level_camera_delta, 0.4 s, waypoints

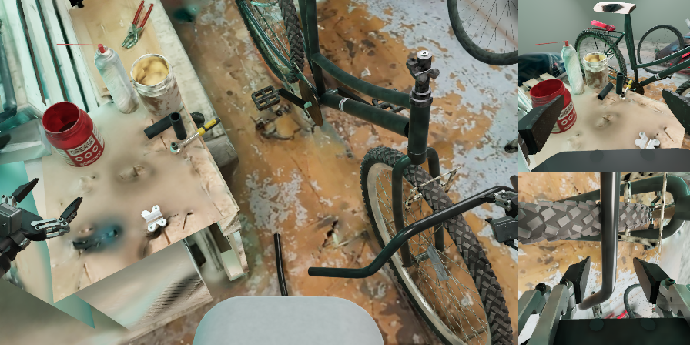R 451 1022 440, -24 81 54, -31 -59 74, 52. L -440 852 433, 40 26 88, 91 1 -41, 100. Camera 1113, -5 88 47, 100 5 0

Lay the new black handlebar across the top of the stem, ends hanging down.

R484561538499500500493
